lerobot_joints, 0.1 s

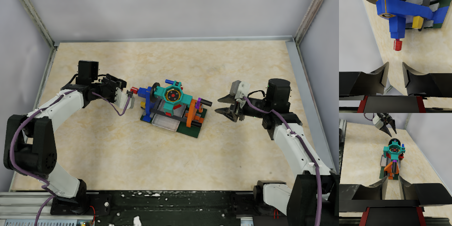R joints 0 65 38 -5 -65 -45, 286 -167 187, 37 90 -23, 92 -31 23, 32. L joints -8 92 58 -15 30 99, 416 189 116, 48 -57 -66, -68 23 -70, 41. Camera -167 -35 953, 49 4 -87, 1 -100 -4
{"right_j1.pos": -0.5, "right_j2.pos": 64.9, "right_j3.pos": 37.7, "right_j4.pos": -5.3, "right_j5.pos": -64.7, "right_j6.pos": -45.0, "right_grip.pos": 38, "left_j1.pos": -8.2, "left_j2.pos": 92.3, "left_j3.pos": 57.8, "left_j4.pos": -15.1, "left_j5.pos": 29.7, "left_j6.pos": 99.0, "left_grip.pos": 48}

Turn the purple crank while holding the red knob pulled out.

{"right_j1.pos": -0.2, "right_j2.pos": 64.8, "right_j3.pos": 37.7, "right_j4.pos": -5.1, "right_j5.pos": -63.3, "right_j6.pos": -44.9, "right_grip.pos": 37, "left_j1.pos": -8.5, "left_j2.pos": 91.1, "left_j3.pos": 57.2, "left_j4.pos": -17.7, "left_j5.pos": 35.1, "left_j6.pos": 100.1, "left_grip.pos": 49}
